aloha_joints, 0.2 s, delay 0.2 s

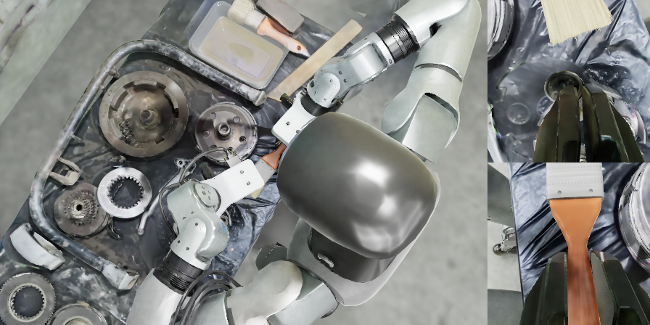R joints -37 -77 52 -48 39 34 23, 142 -63 53, 5 63 -77, 100 -8 -1, 13. L joints -66 64 -59 -49 -11 62 -71, 163 77 73, -15 -26 -95, -92 40 4, 3. Camera 97 116 930, 9 -12 -99, -80 -60 0
[-1.148, 1.119, -1.023, -0.858, -0.192, 1.087, -1.239, 0.04, -0.640, -1.346, 0.908, -0.845, 0.685, 0.586, 0.405, 0.16]

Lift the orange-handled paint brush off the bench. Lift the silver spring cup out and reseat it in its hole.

[-1.138, 1.081, -0.981, -0.874, -0.233, 1.067, -1.241, 0.00, -0.637, -1.388, 0.899, -0.810, 0.669, 0.501, 0.466, 0.00]
